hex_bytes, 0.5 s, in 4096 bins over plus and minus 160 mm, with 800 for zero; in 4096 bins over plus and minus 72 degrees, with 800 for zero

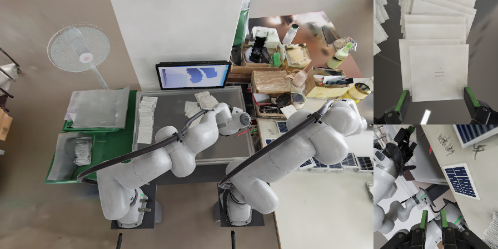R 578 1072 467, -88 47 -3, 44 80 -41, 25. L 244 1242 651, -16 90 40, 86 -7 50, 90. Camera 1246, -1 89 46, 100 1 0

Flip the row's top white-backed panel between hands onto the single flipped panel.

800800800800800800B977C68427EA800800800000
